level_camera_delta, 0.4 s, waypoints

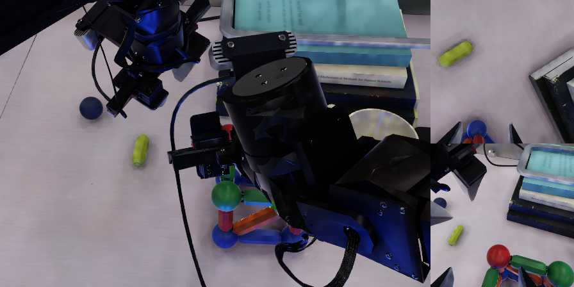R 24 422 379, -23 51 83, 97 2 25, 49. L -56 474 478, 3 96 29, 58 -25 77, 36. Camera 609, 0 77 64, 100 0 0

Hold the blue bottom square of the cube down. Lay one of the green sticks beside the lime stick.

R589534431509473503501 L602492437511443480499
